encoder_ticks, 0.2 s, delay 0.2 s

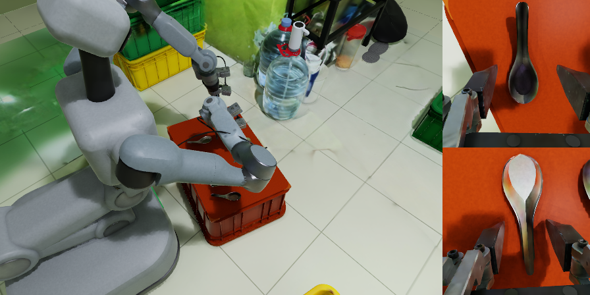R joints 0 71 -62 94 130 1 80, 475 11 257, 37 -6 -93, -15 -99 0, 42. L joints -49 -53 113 -98 -128 37 -18, 492 195 311, 15 -8 -98, -48 -88 0, 58. Camera -52 -659 1318, 33 51 -79, 84 -55 0
2053,2860,1340,3122,3529,2058,2959,42,1491,1449,3334,938,595,2468,1848,58

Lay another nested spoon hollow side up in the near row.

2064,2864,1329,3117,3536,2058,2958,44,1479,1440,3349,942,588,2460,1858,58
